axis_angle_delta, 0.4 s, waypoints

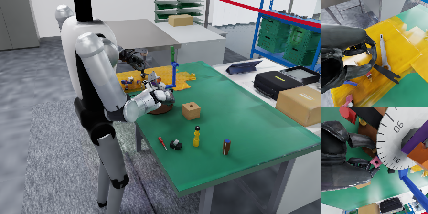R 397 -26 76, 2 66 -75, 100 0 2, 11, tips 61 135 57, 40 126 139, 26 99 68, 2 107 72, -20 113 68. L 450 360 89, 26 -58 -77, -91 -41 0, 10, tips 45 -127 77, 7 -122 142, -8 -97 68, -29 -99 69, -49 -97 67. Camera -161 -1176 768, 38 77 -51, 90 -44 0

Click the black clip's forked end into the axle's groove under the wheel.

right position: 0.0 0.0 0.0; gripper: 0.0; thumb: 0.0 0.0 0.0; index: 0.0 0.0 0.0; middle: 0.0 0.0 0.0; ring: 0.0 0.0 0.0
left position: 0.5 -10.6 -0.2; rotation: -0.01 0.00 -1.00 26.8; gripper: 0.0; little: 0.0 0.0 0.0
